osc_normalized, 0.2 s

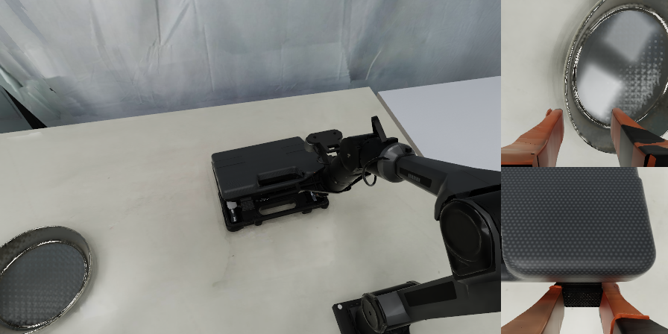R 285 -281 102, 31 2 -95, 5 -100 -1, 27. L 167 461 96, 25 -32 -91, 50 -76 41, 40. Camera -92 -15 717, 60 -15 -78, -21 -98 2

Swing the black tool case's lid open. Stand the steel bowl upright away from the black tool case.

[0.064, 0.003, 0.098, 0.003, -0.036, 0.001, 0.55, 0.046, -0.052, 0.056, 0.056, 0.001, -0.074, 0.19]
